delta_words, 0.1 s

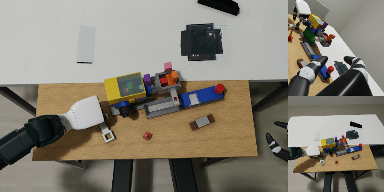R 339 787 150, -82 5 57, 43 -61 67, 28, tips 8 72 188, 24 121 186, 7 87 132, -14 98 127, -34 112 121. L -153 961 207, 14 99 1, 83 -12 54, 35, tips 10 99 185, 0 139 196, 15 94 146, 37 102 140, 57 114 131. Camera 1017, 0 96 29, 100 0 0

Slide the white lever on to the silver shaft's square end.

R right 0 open 6t500500500i500500500r500500500 L right 4 down 4 near 4 tipaway 1 cw 3 tipleft 2 open 7t500501500i500499500
